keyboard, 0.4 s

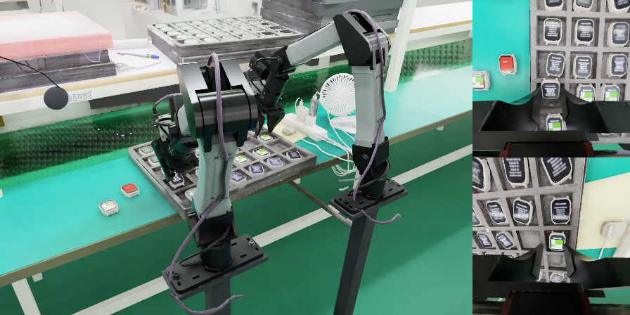R 87 523 1078, -29 91 29, 84 10 54, 47. L -164 535 831, -41 70 58, 80 -2 60, 39. Camera 584, 0 50 86, 100 0 0

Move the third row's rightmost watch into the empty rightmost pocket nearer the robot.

R> x1 L> x12
